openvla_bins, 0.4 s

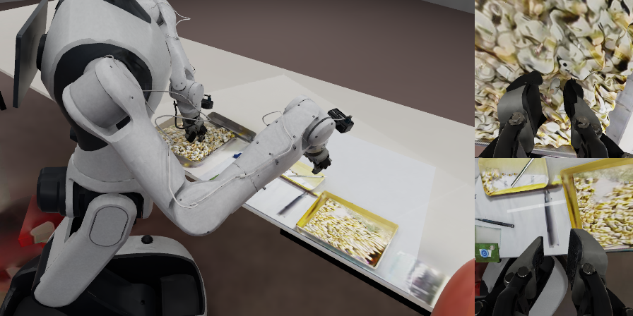R 219 14 1117, 25 38 89, 61 65 -45, 24. L -152 -73 1550, 8 61 79, 90 30 -32, 20. Camera 858, 0 -82 -57

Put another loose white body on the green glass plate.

128 128 128 128 128 128 50 129 129 128 135 127 137 0
